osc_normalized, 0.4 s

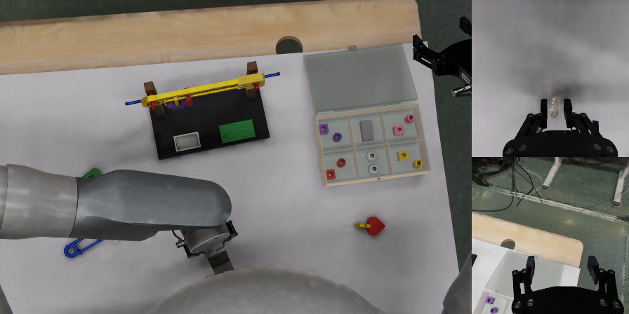R 468 -326 246, 80 24 -55, 29 -96 0, 69. L 202 45 42, -10 -4 -99, -35 94 0, 21. Camera 133 11 1190, 19 -2 -98, -8 -100 0

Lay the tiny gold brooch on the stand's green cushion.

[0.000, 0.000, 0.000, 0.000, 0.000, 0.000, -1.00, -0.002, -0.001, -0.025, 0.000, 0.000, 0.000, 0.42]
